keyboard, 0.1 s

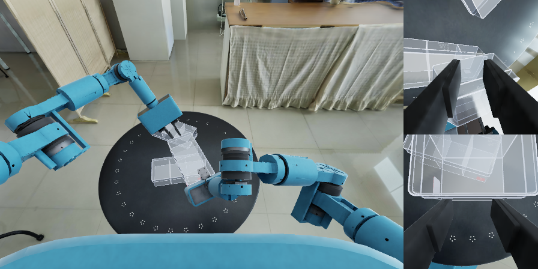R 5 593 293, -20 87 46, 90 -3 44, 42. L -105 587 504, 46 86 -21, 84 -35 42, 23. Base. Head 0 50. Camera 730, 0 75 66, 100 0 0

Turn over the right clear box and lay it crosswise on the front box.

L> w1 x1
